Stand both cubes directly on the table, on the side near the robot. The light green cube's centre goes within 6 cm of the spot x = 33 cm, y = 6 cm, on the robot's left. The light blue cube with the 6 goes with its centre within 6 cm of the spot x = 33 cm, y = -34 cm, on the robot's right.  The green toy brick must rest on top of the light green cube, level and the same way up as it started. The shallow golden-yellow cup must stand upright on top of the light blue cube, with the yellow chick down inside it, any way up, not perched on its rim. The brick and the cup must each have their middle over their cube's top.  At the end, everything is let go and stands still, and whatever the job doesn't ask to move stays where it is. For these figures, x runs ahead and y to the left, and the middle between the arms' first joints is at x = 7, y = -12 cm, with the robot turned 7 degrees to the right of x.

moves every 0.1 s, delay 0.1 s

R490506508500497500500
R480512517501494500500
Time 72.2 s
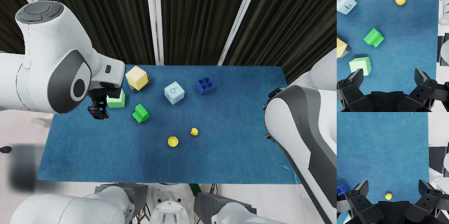C568 R576634292500600499489499401085e562549176 L452634309501600498490498400085e437548193

R470518525501491500500
R464524530500490500500
R462527531499489501500
R471521525498492501500
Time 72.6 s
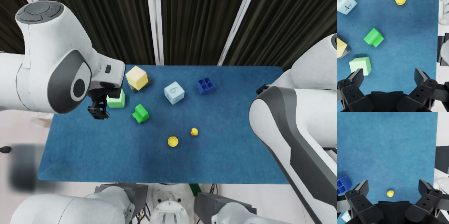C568 R569638298501600501497501400085e563547180 L452634309501600498490498400085e437548193

R472520526498492501500
R470520529499492501500
R466522532499490502500
R471519526499492502500
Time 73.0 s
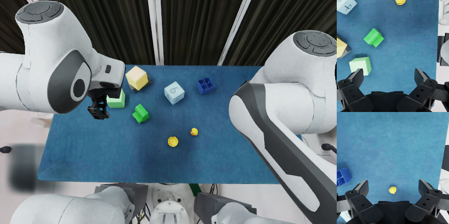C568 R560644306502600501507501400085e564543191 L452634309501600498490498400085e437548193

R470520527499491502500
R469521528499491502500
R465523531499490502500
R471520525499492502500
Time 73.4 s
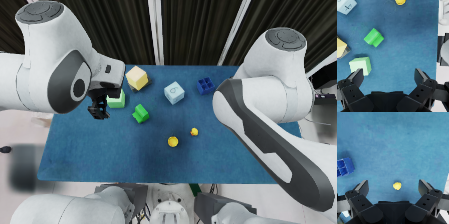C568 R553649312502600501514500401085e564542200 L452634309501600498490498400085e437548193

R470521527499491502500
R469522528499491502500
R465524531499489502500
R471521526499492501500
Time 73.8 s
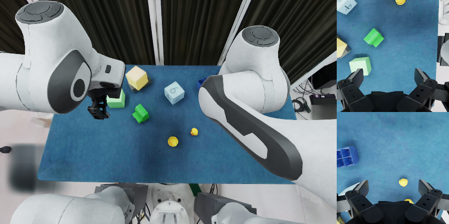C568 R544654319501600501523500403085e563541212 L452634309501600498490498400085e437548193

R470522527499491501500
R469524529499490501500
R466525532499489501500
R473522526499491500500
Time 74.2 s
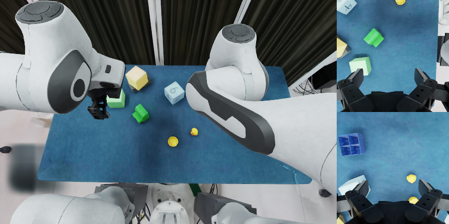C568 R535660326500600500531500405085e561542223 L452634309501600498490498400085e437548193

R473523528499491500500
R472524529500490499500
R469526532500489499500
R474523527500491500500
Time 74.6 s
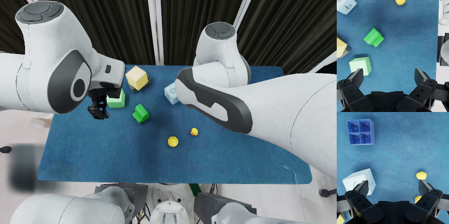C568 R527665332500600500539500408085e559544233 L452634309501600498490498400085e437548193

R473525528500490500500
R472526529500489500500
R469528532500488499500
R474524527500491500500
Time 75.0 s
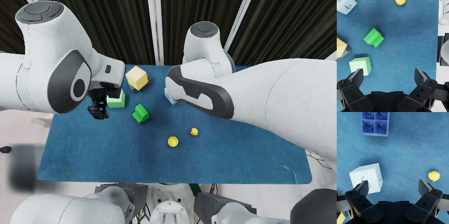C568 R520671339500600499547499412085e556548243 L452634309501600498490498400085e437548193

R474524526500491500500
R477523524500492500500
R479521523501492500500
R481520521501492500500
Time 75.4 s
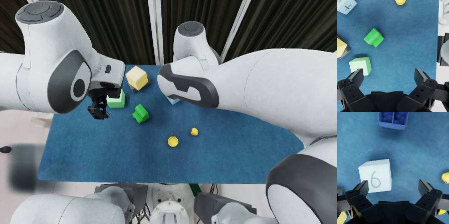C568 R514676344500600499552499415085e554552251 L452634309501600498490498400085e437548193

R484518517501493500500
R487516514501495500500
R490514512501496500500
R491513511500496499500
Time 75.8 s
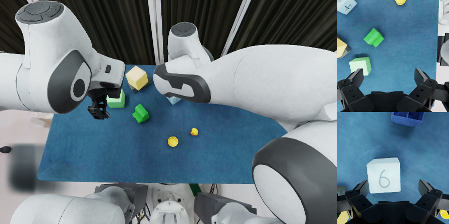C568 R509680348500600499556499417085e552556256 L452634309501600498490498400085e437548193

R492513510500496499500
R492513509500497500500
R493513508500497500500
R494511507
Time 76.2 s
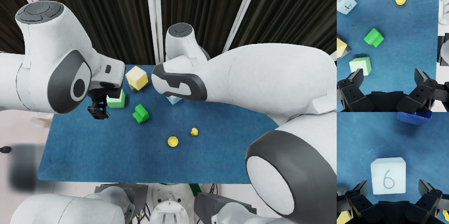C568 R508682349500600499557499418085e552557259 L452634309501600498490498400085e437548193

R495508506
R496506505
R497505505
R498505504
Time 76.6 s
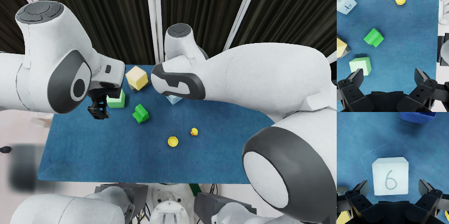C568 R507683350500600499557499418085e551558260 L452634309501600498490498400085e437548193

R498504503
R498504503
R498503502
R498503502
R498503502
R498503502
R498503502
R498503502
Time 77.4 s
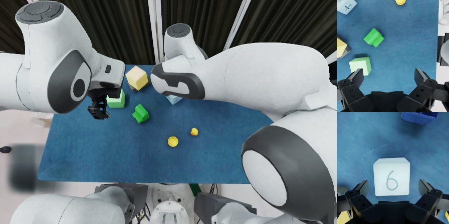C568 R507684351500600499558499419085e551559260 L452634309501600498490498400085e437548193

R499503501
R500502501
hold
hold
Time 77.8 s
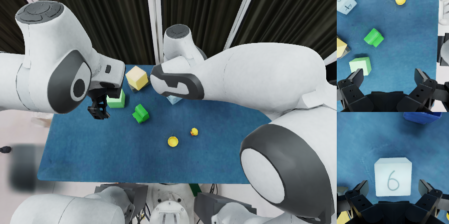C568 R506685351500600499559499419085e551560261 L452634309501600498490498400085e437548193

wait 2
R500507502
R498514503
R498523503
R499529502
R499528502
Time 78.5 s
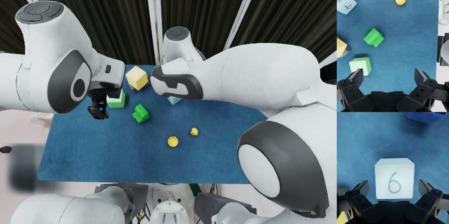C568 R506688351500600499560500420085e551561263 L452634309501600498490498400085e437548193

R500523502
R501514503
R502506503
R502501503501502499460
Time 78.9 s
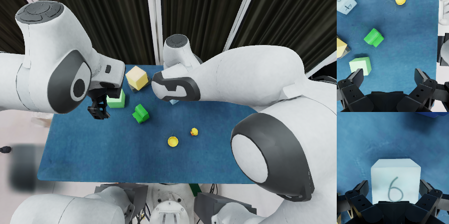C568 R505695351499600499560499420085e550564266 L452634309501600498490498400085e437548193

R502499502501502499460
R502499501501502499460
R502499501501502499460
R502500500501502499460
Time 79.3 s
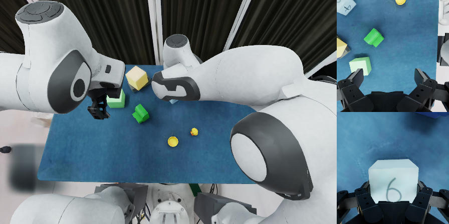C568 R505695352499600499560500420065e550564267 L452634309501600498490498400085e437548193

R502500500501502499460
R506489494500502499460
R510478488
R519471478
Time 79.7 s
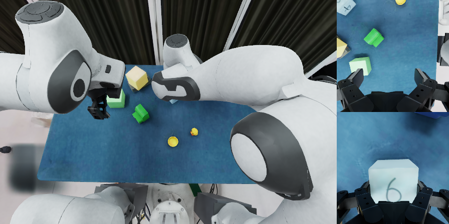C568 R505695352499600499560500420066e550564266 L452634309501600498490498400085e437548193

R528466467
R534465457
R537468450
R537471447
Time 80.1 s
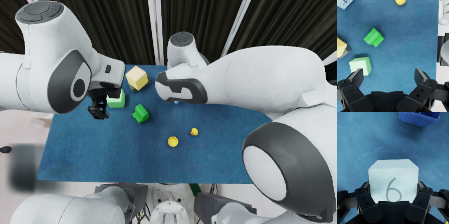C568 R511688348500600501560501420066e552558260 L452634309501600498490498400085e437548193

R536474445
R526480456
R526482457
R527483456
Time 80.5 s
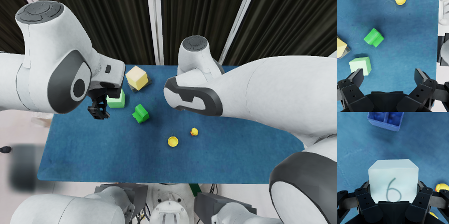C568 R520682337501600499560499420066e556550248 L452634309501600498490498400085e437548193

R530483453
R524486462
R526486460
R527487458
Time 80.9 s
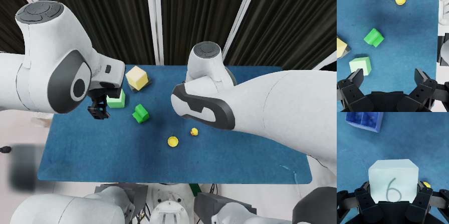C568 R527679328501600499560498420066e558546239 L452634309501600498490498400085e437548193

R531487454
R525489462
R527490461
R528491460
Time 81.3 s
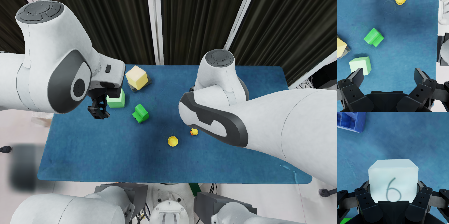C568 R534676319502600498560498420066e560543229 L452634309501600498490498400085e437548193

R532492455
R526493464502502502490
R527496462502502502490
R528499460502502502490
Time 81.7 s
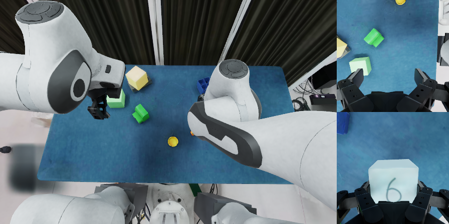C568 R542676310502600498560498420066e561541220 L452634309501600498490498400085e437548193

R531501456501502502490
R524501464501502502490
R524506464502502502490
R523512464502502502490
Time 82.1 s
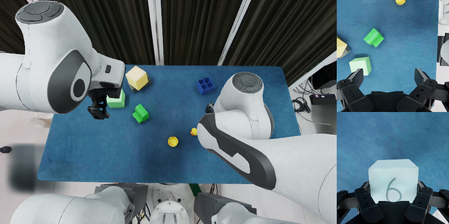C568 R549677301502600498561497420066e562541212 L452634309501600498490498400085e437548193

R525517462501502503490
R520514469501502503490
R516517475501502502490
R510518482502502502490
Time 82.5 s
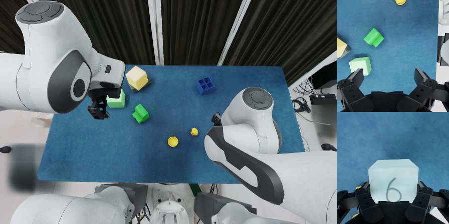C568 R555681294502600498561498421066e563541209 L452634309501600498490498400085e437548193

R508520485501502502490
R507520486500502502490
R507519488500503502490
R506517491500503502490
